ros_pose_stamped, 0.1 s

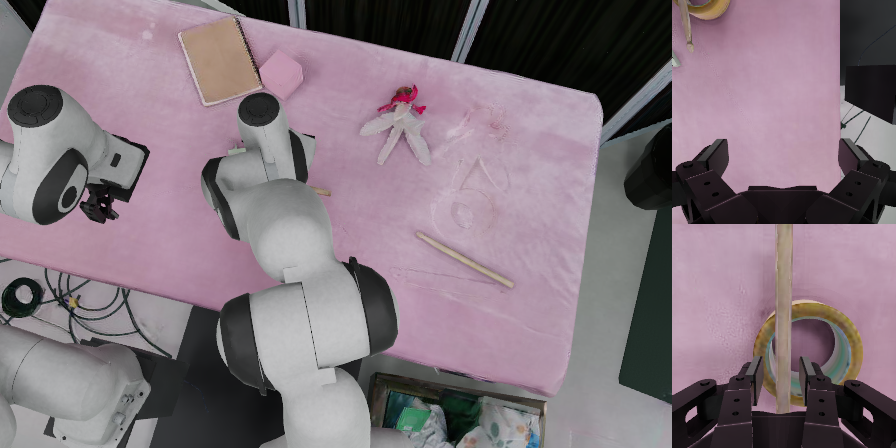R 506 32 92, 1 0 -100, -100 -6 -1, 29. L 331 246 301, -2 -2 -100, -100 1 1, 85. Camera 103 -225 1355, 26 8 -96, 29 -96 0
right_pose: {position: {x: 0.5063, y: 0.0321, z: 0.0920}, orientation: {x: -0.726, y: 0.687, z: -0.003, w: 0.002}}
right_gripper: {position: 0.0292}
left_pose: {position: {x: 0.3310, y: 0.2461, z: 0.3008}, orientation: {x: 0.702, y: -0.712, z: 0.001, w: 0.011}}
left_gripper: {position: 0.0849}

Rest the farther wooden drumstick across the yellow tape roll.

right_pose: {position: {x: 0.5017, y: 0.0095, z: 0.1163}, orientation: {x: -0.723, y: 0.691, z: 0.000, w: -0.002}}
right_gripper: {position: 0.0362}
